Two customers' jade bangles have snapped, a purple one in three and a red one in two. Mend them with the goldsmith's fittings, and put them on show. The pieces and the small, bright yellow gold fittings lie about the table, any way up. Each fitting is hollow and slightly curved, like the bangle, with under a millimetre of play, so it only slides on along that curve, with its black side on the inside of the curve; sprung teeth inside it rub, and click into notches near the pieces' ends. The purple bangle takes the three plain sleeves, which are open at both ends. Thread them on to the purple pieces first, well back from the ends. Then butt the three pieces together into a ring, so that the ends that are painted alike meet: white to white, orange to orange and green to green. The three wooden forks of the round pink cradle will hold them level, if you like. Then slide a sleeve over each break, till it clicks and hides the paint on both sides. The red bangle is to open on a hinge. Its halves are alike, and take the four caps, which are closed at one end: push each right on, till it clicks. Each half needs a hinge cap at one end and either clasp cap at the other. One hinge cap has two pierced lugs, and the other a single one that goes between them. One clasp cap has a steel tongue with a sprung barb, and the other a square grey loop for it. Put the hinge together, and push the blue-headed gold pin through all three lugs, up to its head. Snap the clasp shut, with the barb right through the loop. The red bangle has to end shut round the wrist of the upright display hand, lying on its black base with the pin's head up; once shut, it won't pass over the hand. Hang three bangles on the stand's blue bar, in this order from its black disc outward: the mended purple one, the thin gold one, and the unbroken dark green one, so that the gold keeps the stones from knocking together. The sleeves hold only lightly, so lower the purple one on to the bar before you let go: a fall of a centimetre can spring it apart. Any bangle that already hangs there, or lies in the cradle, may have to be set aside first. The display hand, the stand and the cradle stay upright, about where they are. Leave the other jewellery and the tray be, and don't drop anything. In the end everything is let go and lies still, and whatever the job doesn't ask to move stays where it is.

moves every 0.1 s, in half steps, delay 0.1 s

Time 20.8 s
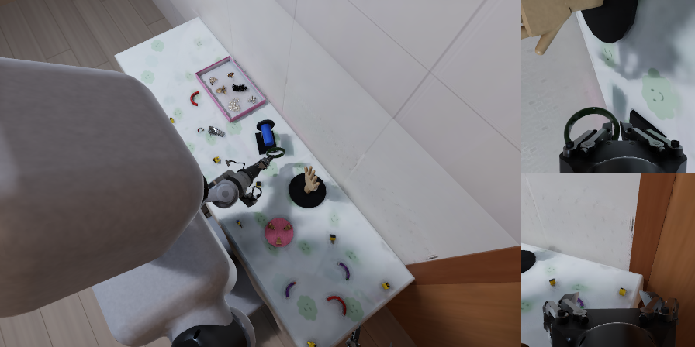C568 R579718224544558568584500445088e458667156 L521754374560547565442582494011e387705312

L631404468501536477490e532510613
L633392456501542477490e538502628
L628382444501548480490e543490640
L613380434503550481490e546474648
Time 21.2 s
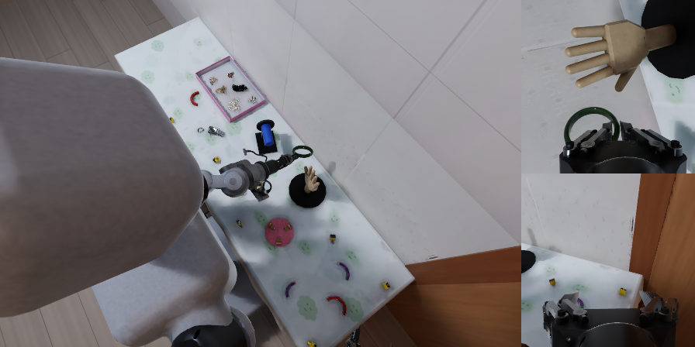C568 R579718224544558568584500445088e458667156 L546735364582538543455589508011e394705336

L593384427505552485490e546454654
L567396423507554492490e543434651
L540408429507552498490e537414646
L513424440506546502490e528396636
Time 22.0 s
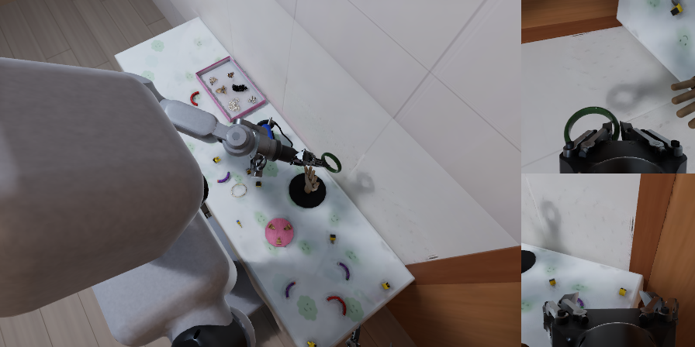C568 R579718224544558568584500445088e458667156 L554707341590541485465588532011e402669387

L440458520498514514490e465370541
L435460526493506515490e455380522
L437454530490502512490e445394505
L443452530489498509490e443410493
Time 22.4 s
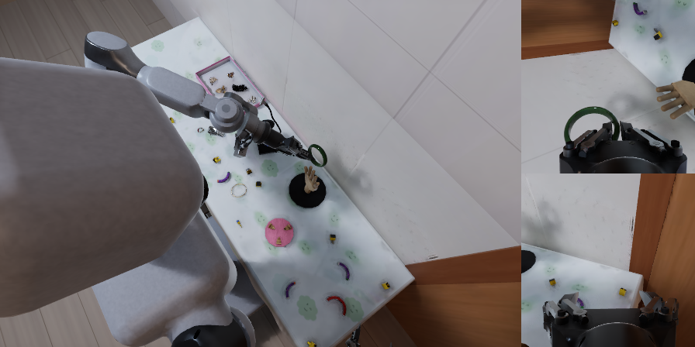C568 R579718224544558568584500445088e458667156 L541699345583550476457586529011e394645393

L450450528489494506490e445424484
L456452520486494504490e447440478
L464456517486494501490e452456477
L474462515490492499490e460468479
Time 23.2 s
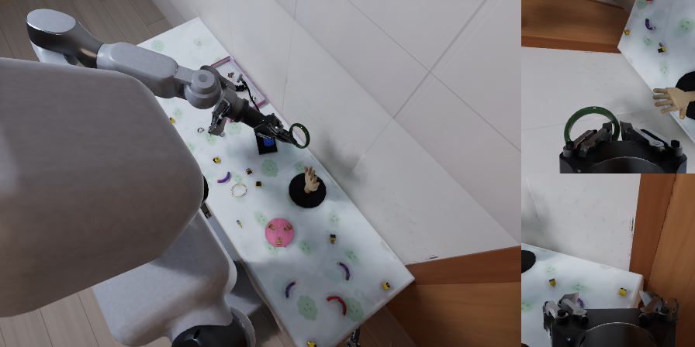C568 R579718224544558568584500445088e458667156 L529686351583550475452587514011e379628387

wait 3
L499502504497498500490e498498499
L491514516493494505490e494496495
L480534535491490511490e488494492
L468552555487486515490e482490487
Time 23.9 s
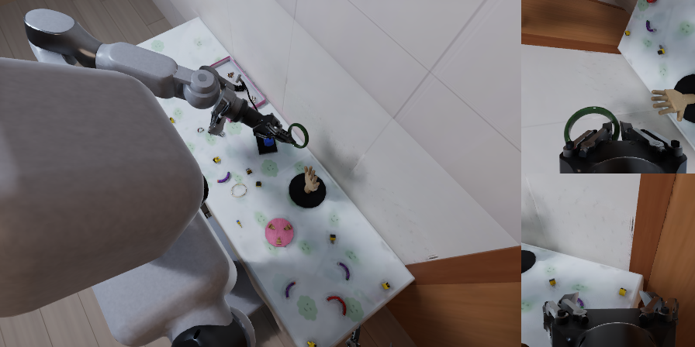C568 R579718224544558568584500445088e458667156 L527689353582551475449586508011e378627386

L455570567481482518490e478490483
L442582579479476521490e473488479
L430586590475470520490e467490474
L416590591472466520490e462494470
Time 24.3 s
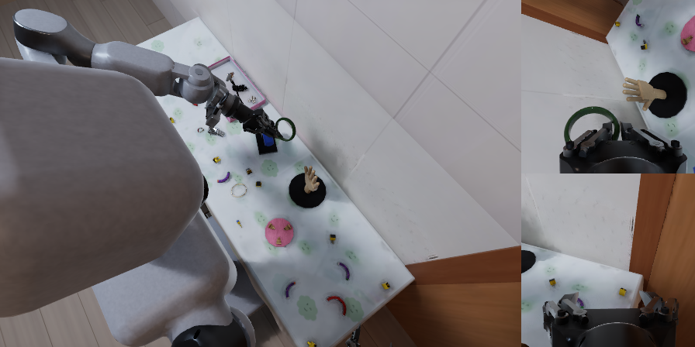C568 R579718224544558568584500445088e458667156 L516704367578558479438577486011e373625382

L403594593467462519490e461496466
L392594589463460518490e459500462
L380596584462456517490e459504459
L373596573463454513490e459508456
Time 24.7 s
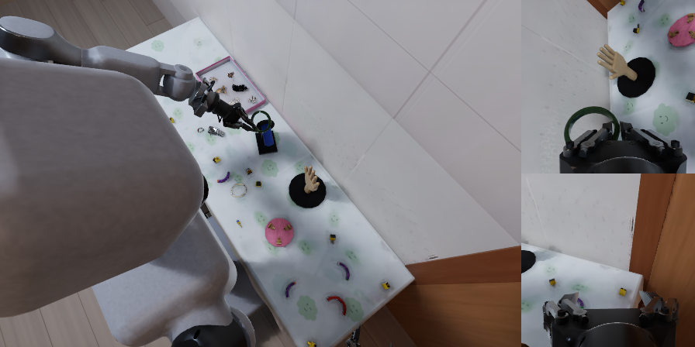C568 R579718224544558568584500445088e458667156 L494722384576563484439561449011e365625375

L370598559462452510490e460514455
L367598546459450507490e461522453
L370596531462450504490e464526453
L373596515463452503490e467530453
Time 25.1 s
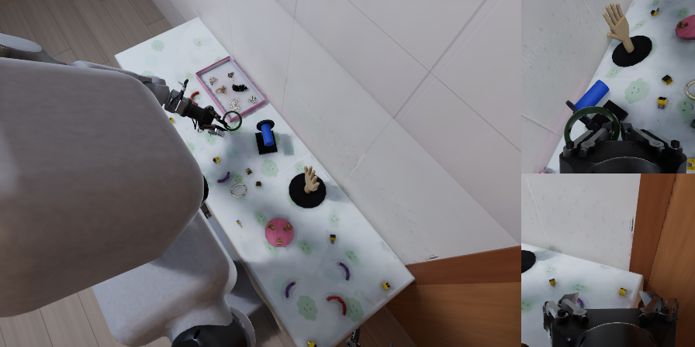C568 R579718224544558568584500445088e458667156 L469741393577563493461539417011e357628366

L381592500465454501490e471534457
L390590489469458499490e476536458
L402584476470462498490e480538462
L413580469473464498490e485538466
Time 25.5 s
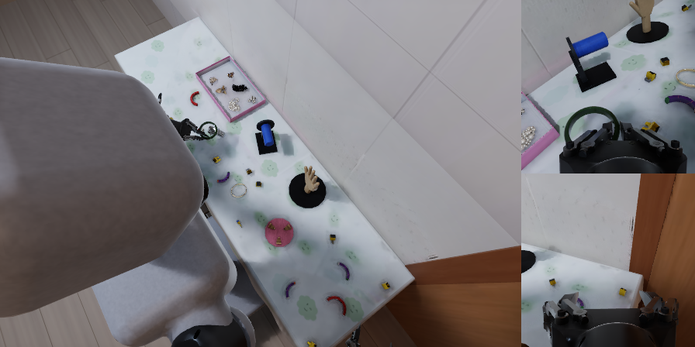C568 R579718224544558568584500445088e458667156 L447758391579561502490517402011e352635357

L427572466477470499490e488534468
L441560467482474500490e491530474
L455548469484480500490e494524479
L468536475490486499490e496520486
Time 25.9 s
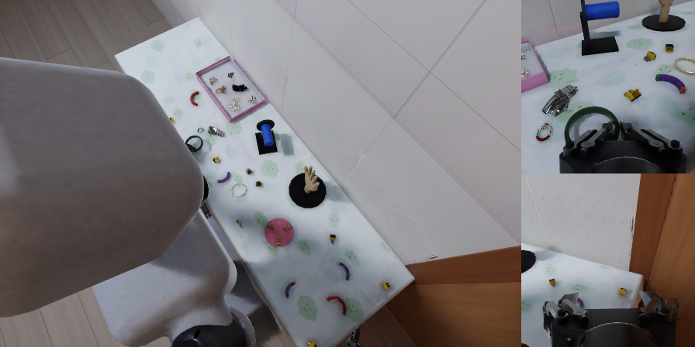C568 R579718224544558568584500445088e458667156 L435770384579561509509502400011e349641352

L482522487494492500490e498512493
L493508496e500506497
hold
hold
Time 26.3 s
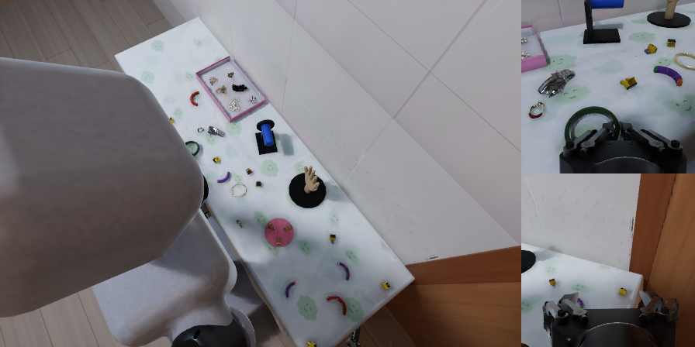C568 R579718224544558568584500445088e458667156 L433773382579561510513500401011e349643350

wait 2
L499504502
L499506502
L500508500e491522468
L498508499e489524461
L501504508
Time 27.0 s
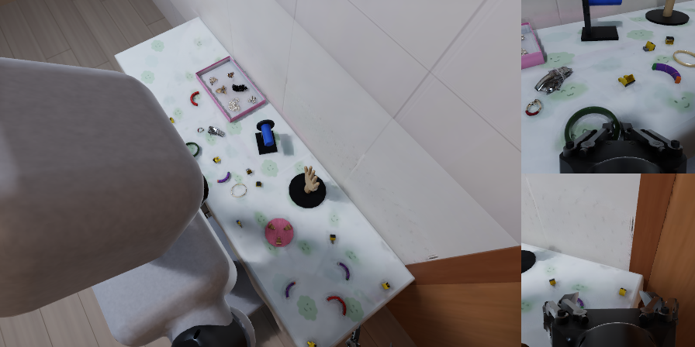C568 R579718224544558568584500445088e458667156 L432774381579561509512499401011e348645347

L503504508
L500506503
L498508499e495518475
L500500500
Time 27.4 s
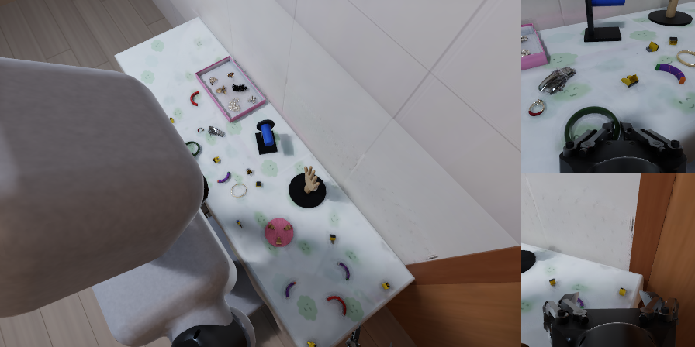C568 R579718224544558568584500445088e458667156 L433774382579560510512500401011e347647344

L500500500
hold
hold
hold
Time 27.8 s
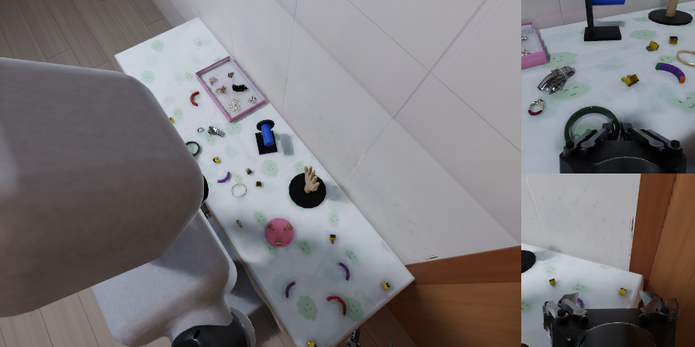C568 R579718224544558568584500445088e458667156 L433775382579561510513500401011e347648342

R500500500500500500460 L501500498501502498514
R500500500500500500460 L501500498501502498509
R500500500500500500463 L500502500500500500507
R500500500500500500482
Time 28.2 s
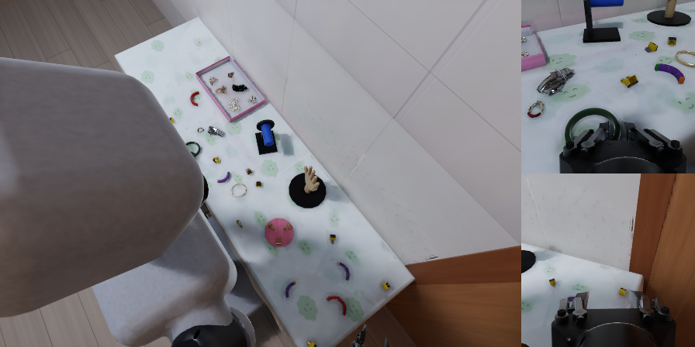C568 R579718224544558568584500445048e458667156 L433774382579560510512501401019e347648342

R500500500500500500493
hold
hold
hold
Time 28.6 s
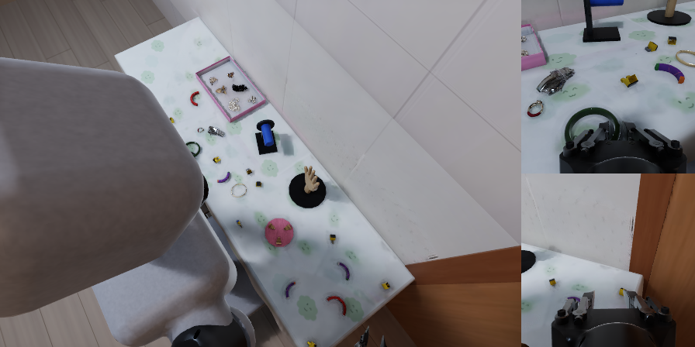C568 R579718224544558568584500445041e458667156 L433774382579560510512500401019e347648342

hold
L487492499
L476482497
L469474497
L470468495e485474471
L481462497e486474467
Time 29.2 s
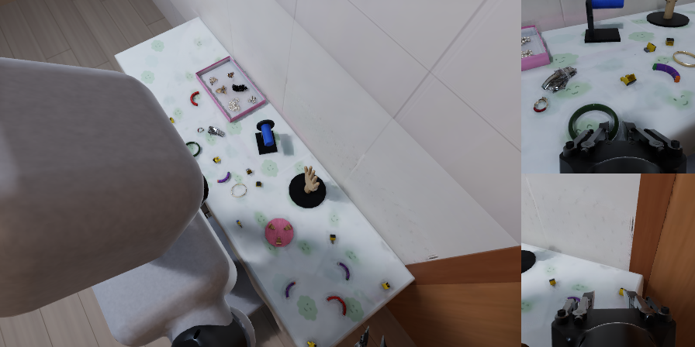C568 R579718224544558568584500445041e458667156 L428770381579561509512500401019e345643340

L493460502
L502464501
L501472498
L500476500e493492475
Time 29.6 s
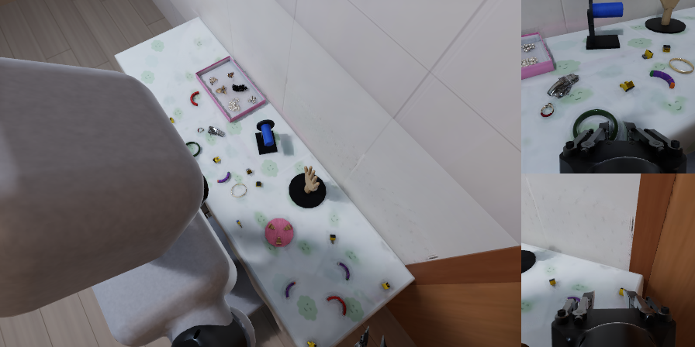C568 R579718224544558568584500445041e458667156 L426764381579561510513500401019e343639336

L500480500e492498469
L500482503
L502484501
L501486498
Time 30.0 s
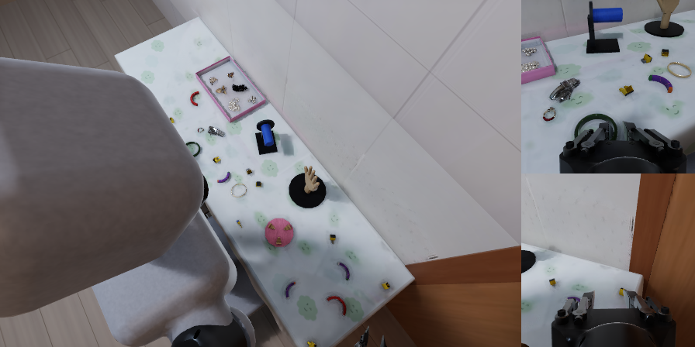C568 R579718224544558568584500445041e458667156 L426761381579561510512500401019e342638332

L501488498e496500480
L501488498e496502478
L503488503
L505492504
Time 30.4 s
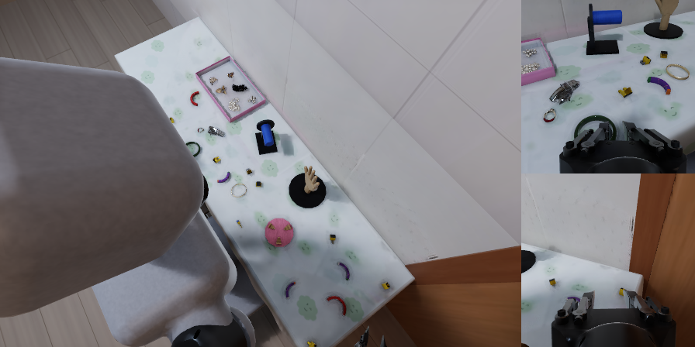C568 R579718224544558568584500445041e458667156 L426759381579561510512500401019e342637330

hold
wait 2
L508496507e502498507
L526490522500496500500e505492528
L553482543501492498500e511484555
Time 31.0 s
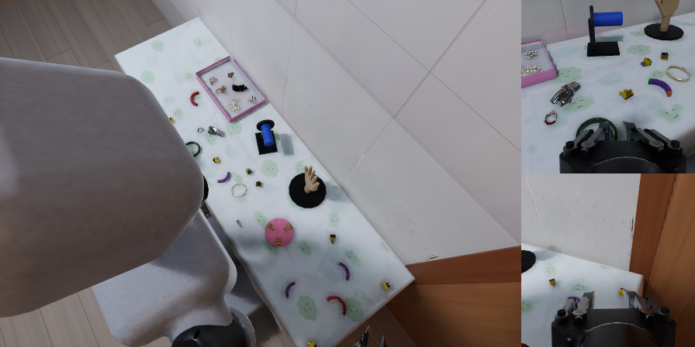C568 R579718224544558568584500445041e458667156 L428758384579561512514500401019e343636334

L579476552501492498500e520480578
L597478550499492502500e531476598
L613482537495490503500e545472613
L620492517491490508500e558472622
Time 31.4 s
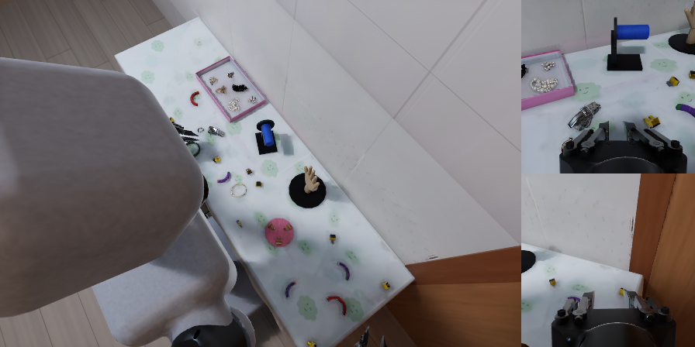C568 R579718224544558568584500445041e458667156 L446754396576562519524500403019e350632352

L615508486488492514500e574474625
L606520454486494519500e591478624
L585534420484498528500e605482617
L560538394484504534500e614488607
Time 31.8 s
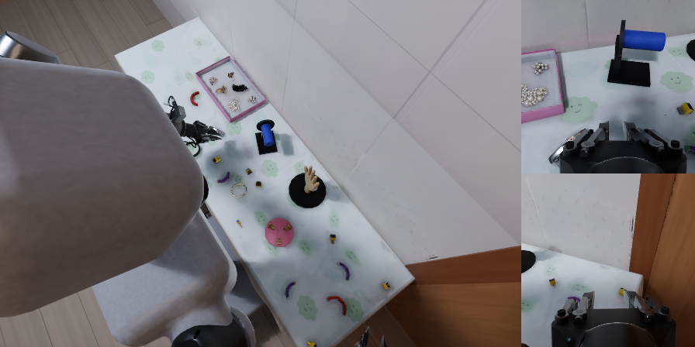C568 R579718224544558568584500445041e458667156 L466758392564574519532496405019e367628376

L534540376487508536500e620496593
L509536370489510538500e620504578
L487528372490514539500e617506564
L473516387494516534500e604506548
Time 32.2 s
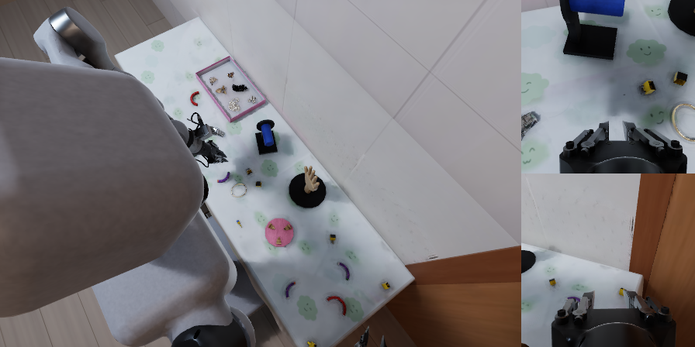C568 R579718224544558568584500445041e458667156 L467766368541591510529498404019e389628392

L469508404496516529500e587508533
L466506426496514523500e565508522
L480502456497510513500e538506511
L492500482499504504500e515502505
